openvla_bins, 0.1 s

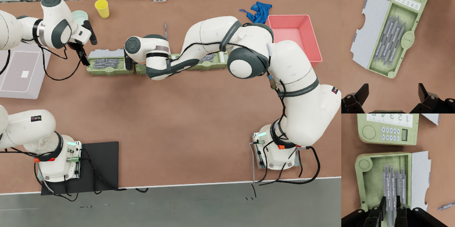R -113 -288 1233, 9 -5 99, -9 -100 -4, 22. L -430 -279 1121, 0 35 94, 41 86 -32, 88. Camera 1105, 0 -35 -94

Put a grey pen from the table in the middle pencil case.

130 121 124 127 127 121 62 128 128 128 128 128 128 254
